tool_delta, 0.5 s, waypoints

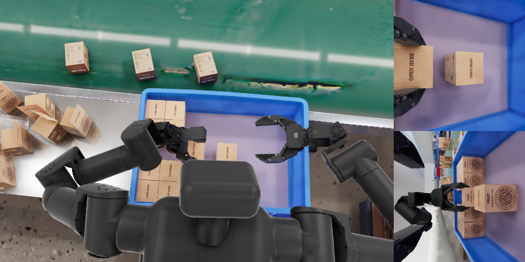R 187 1067 322, -94 33 5, -5 0 -100, 101. L 18 1224 334, 51 86 -2, -5 1 -100, 71. Camera 1323, 1 95 32, 100 -1 0

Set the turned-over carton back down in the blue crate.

R500500500500500500499 L487502498499500499485
